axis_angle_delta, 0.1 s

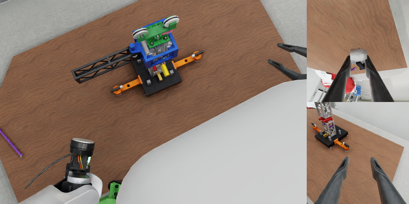R 229 -254 167, 82 48 -31, 53 -84 10, 32. L 198 181 85, 24 8 -97, -82 56 -16, 21. Camera 151 45 817, 15 -8 -99, -45 -89 0

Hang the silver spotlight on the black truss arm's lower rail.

right position: -0.4 1.2 -0.4; rotation: -0.30 -0.45 0.84 3.5; gripper: 3.4
left position: 0.2 -0.7 0.3; rotation: -0.33 -0.25 -0.91 6.1; gripper: 0.0
